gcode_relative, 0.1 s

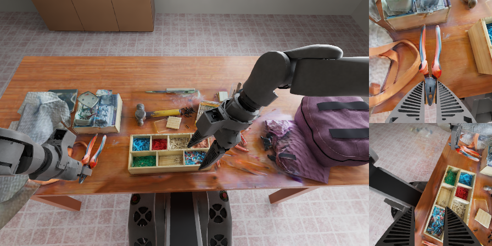R 419 -45 165, -17 42 -89, 93 37 0, 70. L 412 340 51, 18 -3 -98, -17 -99 0, 26. Camera 188 22 742, 52 -5 -85, -4 -100 3

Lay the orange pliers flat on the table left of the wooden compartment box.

T1 G91 G1 X0.0 Y0.0 Z0.0 A0.0 B0.0 C0.0 S71.9
T2 G91 G1 X-3.1 Y-0.1 Z-6.4 A-0.1 B0.2 C0.1 S0.0
